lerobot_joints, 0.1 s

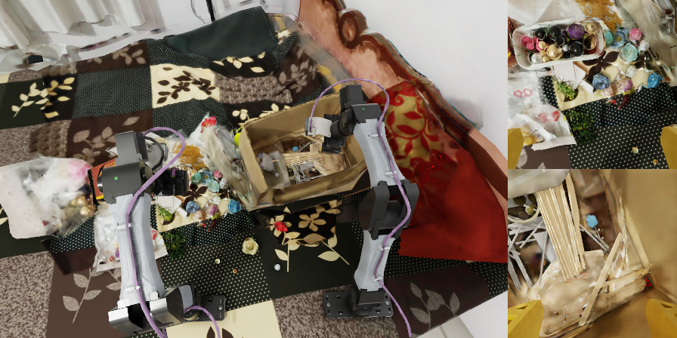R joints 3 119 120 -66 -15 -79, 488 -186 180, 40 27 -87, 91 -14 38, 69. L joints 12 76 95 -81 5 10, 276 294 276, 47 1 -88, 1 -100 -1, 93. Camera -106 47 951, 53 0 -85, -2 -100 -2
{"right_j1.pos": 2.6, "right_j2.pos": 118.8, "right_j3.pos": 119.6, "right_j4.pos": -65.6, "right_j5.pos": -14.6, "right_j6.pos": -79.4, "right_grip.pos": 74, "left_j1.pos": 11.8, "left_j2.pos": 76.5, "left_j3.pos": 95.2, "left_j4.pos": -81.4, "left_j5.pos": 5.0, "left_j6.pos": 10.3, "left_grip.pos": 100}

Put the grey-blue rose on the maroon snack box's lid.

{"right_j1.pos": -0.1, "right_j2.pos": 108.5, "right_j3.pos": 118.4, "right_j4.pos": -69.2, "right_j5.pos": -6.2, "right_j6.pos": -56.5, "right_grip.pos": 74, "left_j1.pos": 11.8, "left_j2.pos": 76.5, "left_j3.pos": 95.2, "left_j4.pos": -81.4, "left_j5.pos": 5.0, "left_j6.pos": 10.3, "left_grip.pos": 100}
